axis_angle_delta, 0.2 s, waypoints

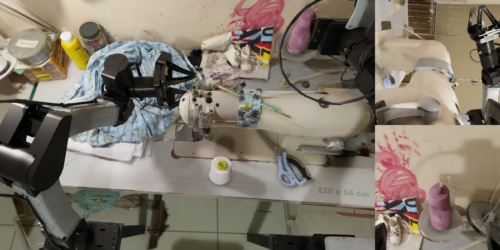R 493 -295 301, 91 2 -41, 2 -100 -1, 89. L 389 32 181, 8 -100 -2, 8 -2 100, 87. Camera 55 -3 723, 38 6 -92, 6 -100 -3

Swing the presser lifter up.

right position: 0.2 -0.1 -0.3; rotation: 0.35 0.56 -0.75 0.3; gripper: 8.9
left position: -0.2 1.1 2.7; rotation: -0.25 -0.97 0.00 3.2; gripper: 8.7
